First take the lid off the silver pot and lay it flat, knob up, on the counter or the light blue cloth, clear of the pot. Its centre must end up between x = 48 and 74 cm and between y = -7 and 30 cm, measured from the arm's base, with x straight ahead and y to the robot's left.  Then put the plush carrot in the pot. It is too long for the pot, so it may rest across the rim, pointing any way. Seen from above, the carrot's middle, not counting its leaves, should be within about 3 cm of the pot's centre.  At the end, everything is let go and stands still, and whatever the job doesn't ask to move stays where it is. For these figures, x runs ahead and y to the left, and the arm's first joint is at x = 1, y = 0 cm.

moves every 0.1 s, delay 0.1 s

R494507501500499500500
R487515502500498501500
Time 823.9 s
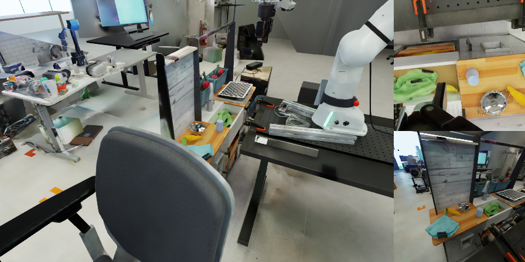C533 R575556515503600496450498414085e678469463

R476528504501497502500
R468540504501495502500
R458554504501494502500
R451564505500493502500
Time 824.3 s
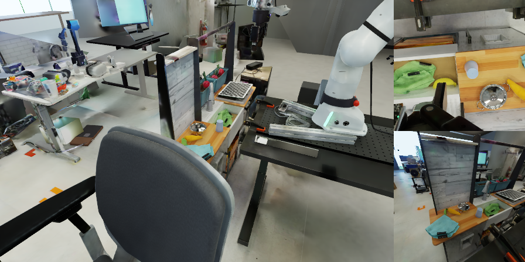C533 R568563517501600498451499413085e671468466

R446571506500492502500
R443576507500492502500
R441577507500492502500
R438577508500491503500
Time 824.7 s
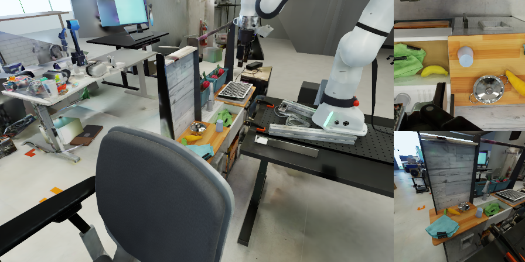C533 R554583519498600501456500410085e653466474

R437577509500491503490
R437577509500491503490
R438578510500491503484
R438579510500491503492
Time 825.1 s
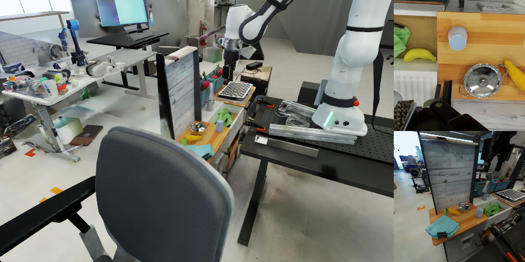C533 R538606522494600502464500407074e628471485

R440581510500492503485
R441583510500492504492
R443585509501492504485
R445586509501493503492
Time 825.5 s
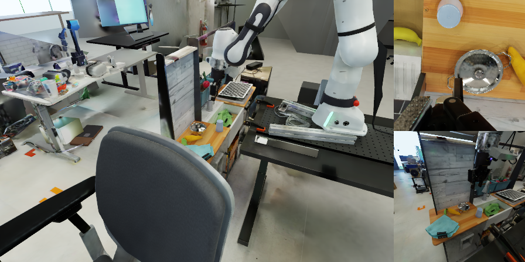C533 R522629524491600502470499404057e606485493

R451582509501493503485
R456578508502493503492
R464567508502494503492
R471557507502495503500
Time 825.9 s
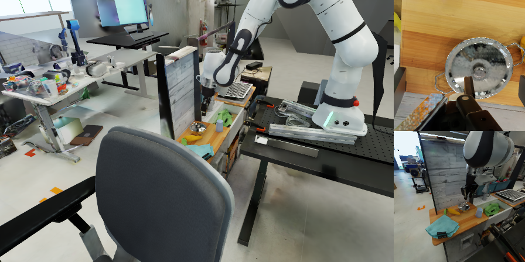C533 R510654526489599502475499403041e590504499

R479542506502496502500
R484529505501496501500
R489515503501497501500
R492505502501497501500
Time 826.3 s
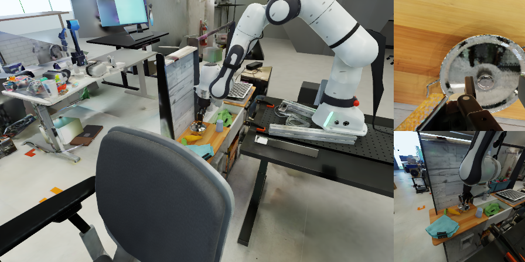C533 R506667527487599502477499403040e584517501

R495500501501497501500
R497498500501497500500
R498498500
hold
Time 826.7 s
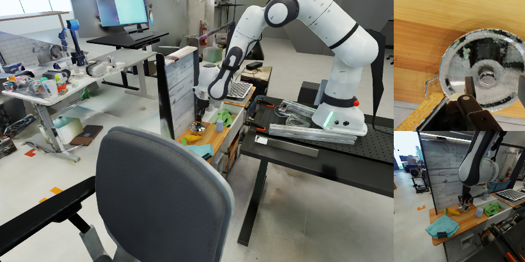C533 R504668528487599502478499403040e583519502

hold
hold
hold
hold
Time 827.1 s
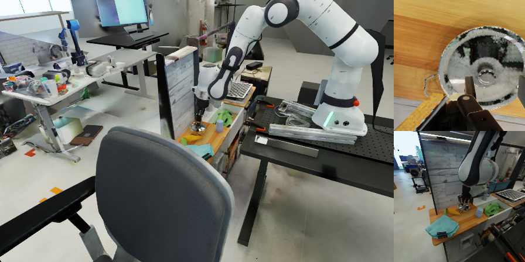C533 R504668527486599502479499402040e583519502

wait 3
R500503502
R500507503
R499512503
R499517503
R499519503
R498518503
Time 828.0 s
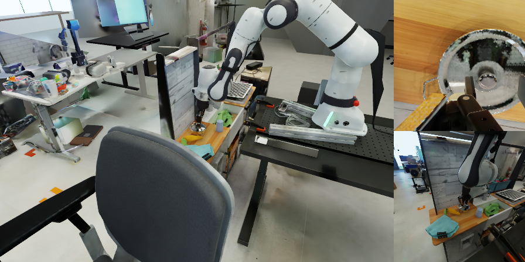C533 R504671527487599502480500402040e582521502

R497516503
R497513503
R497509503
R497507503
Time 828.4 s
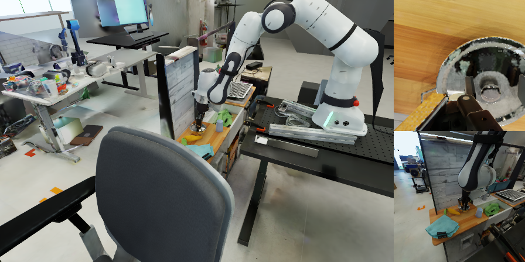C533 R504675527488599502480499402040e581524502

R497504503
R498503502
R499503502501500501460
R499503502501500501460
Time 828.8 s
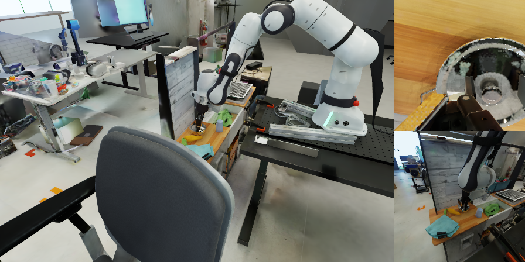C533 R504675528488599502480499402039e581525502

R499504501500500501463
R501505499500500501472
R502506499500500500481
R502506499500500500482
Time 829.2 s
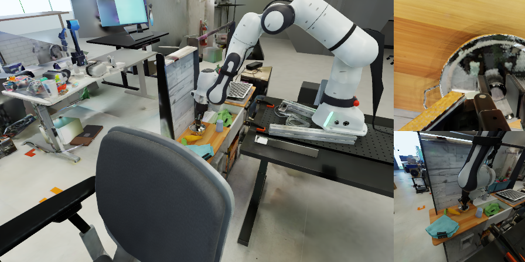C533 R503675528487599503480500402018e581525502

R502506499500500500482
R502506499500500500482
R502506499
R502506499
R502506499
R502506499
R502506499
R502506499
R502506499
R502506499
R502506499
R502506499
R502506499
R502506499
R502501499
R502495499
R502486499
R502477499
R503464498
R504451497
R509438493
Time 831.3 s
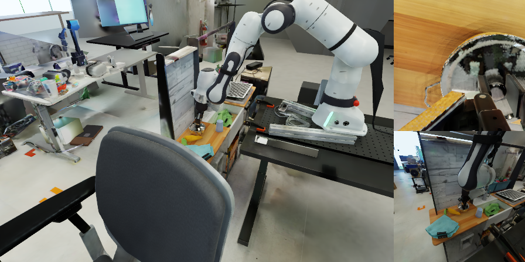C533 R502673529486599503480500402018e582523502

R515430488499498499490
R528430477499496498490
R538433468499494498490
R549449458499493497490
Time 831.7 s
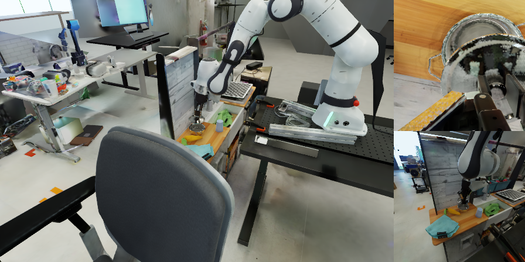C533 R502658527484599503482501402018e586512500

R555464452499492498490
R553483453499492499490
R550498457499491500490
R540511467500491500490
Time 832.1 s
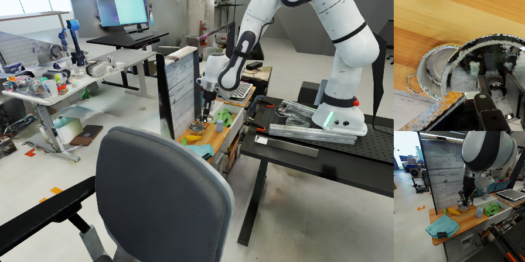C533 R514652515486599501490500401018e591501496

R531520475500491500490
R520525484500491501490
R511530490500490501490
R505531495500491501490
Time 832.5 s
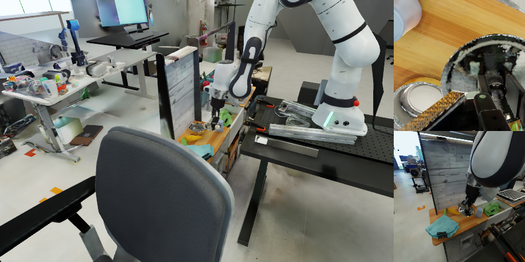C533 R523660507487599500499500400018e590502495

R500531498500491501490
R495529501500492502490
R493527503500493502490
R492524504500494502490
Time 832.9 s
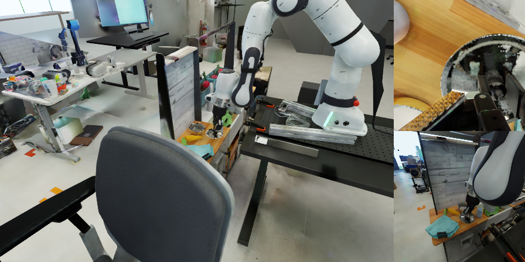C533 R526670505488599499509500400018e586510497

R492521505500495502490
R492518505500497502490
R492515504
R493511504
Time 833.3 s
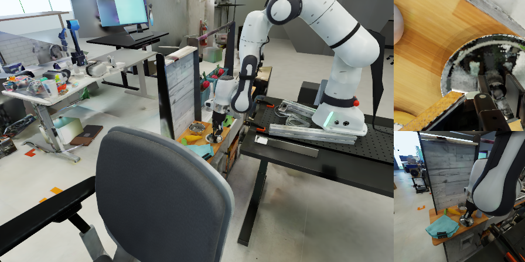C533 R526678505488599498513500401018e583517498

R493508503
R494504503
R494502503
R494499503
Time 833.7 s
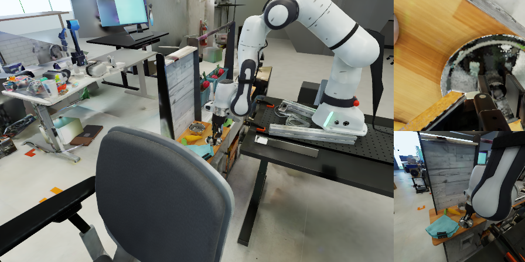C533 R525682505488599498514500401018e581521499

R495499503
R496499503
R496499503
R496499503
R497499503
R498499502
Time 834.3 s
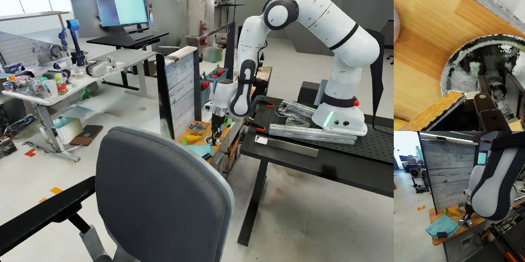C533 R525682505487599498514500401018e581521499

R499499501
hold
hold
hold
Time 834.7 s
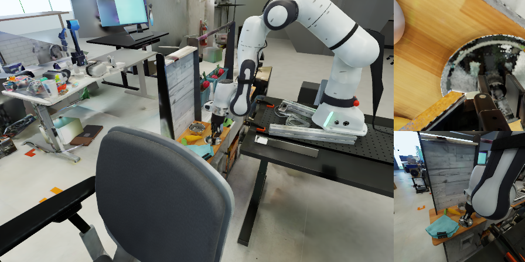C533 R524682506487599498514500401018e581521499

R500499498
R500499498
R500499498
R500499498
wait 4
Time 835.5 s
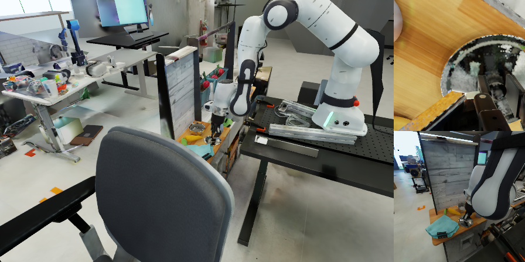C533 R524682506486599498514500401018e581521499

hold
R501498500500500500524
R501497500500500500524
R501492500500499500524
R501487500500499500516
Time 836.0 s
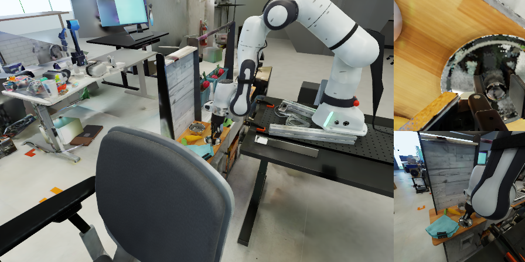C533 R524682506486599498514500401030e582521499

R497476500500498500509
R493465500500496500500
R479459500500495499507
R467458499500494498505
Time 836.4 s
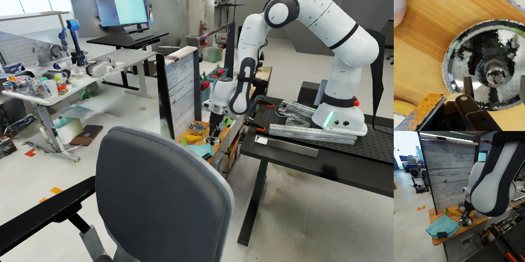C533 R521678506484599498516500401044e582519500

R456465499500493497509
R448474500500492497505
R451485500500492498511
R455493501500492498507
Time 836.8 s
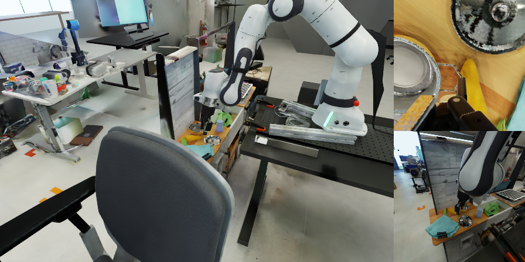C533 R508668505485599496523500403053e584515500

R466502501500493498506
R474508501500495498500
R484510501500497498500
R492509501
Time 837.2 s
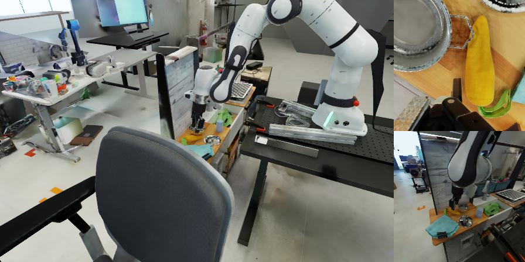C533 R498665505485599496529500404060e583517500

R496507500
R498504500
R499503499
R499502499
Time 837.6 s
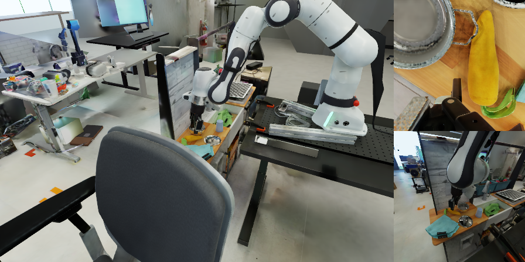C533 R496667505486599495530500405060e582520500

hold
hold
hold
hold
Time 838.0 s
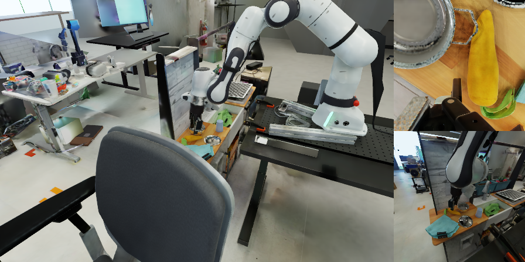C533 R496667505487599495530499405060e582520500

hold
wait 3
R500506500500499500500
R499512501500498500500
R497523501500497500500
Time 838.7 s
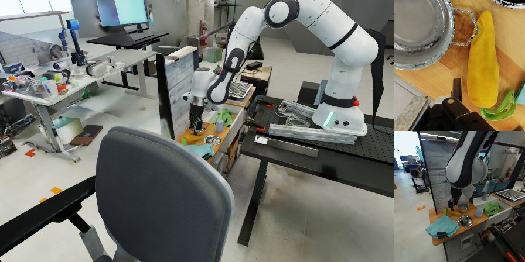C533 R496668505487599495531499405060e582521500

R496531501500496500500
R495534501500497501500
R493533501
R492527501
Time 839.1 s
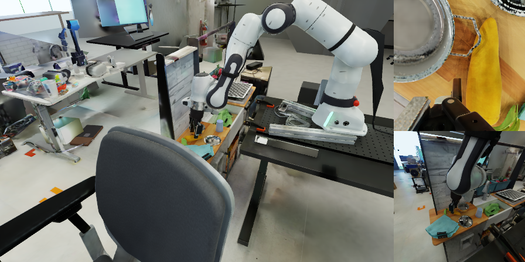C533 R496676505489599495534499406060e580527501

R491521501
R492513501
R492508501
R494504500
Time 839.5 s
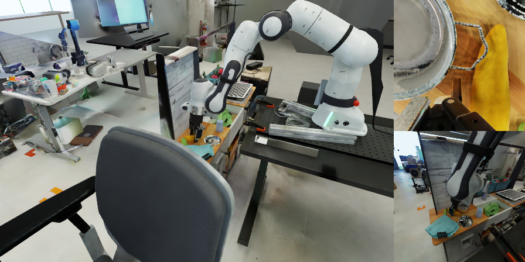C533 R496682505489599494534498406060e579533501

R495502500
R496501500501499502460
R496500500501499502460
R497500500501499502460
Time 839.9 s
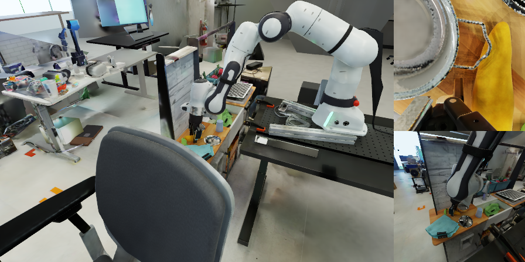C533 R495683505489599494534498406053e579534501

R498501500501500501460
R499501500501500501461
R500501501501500500470
R500501502501500500475
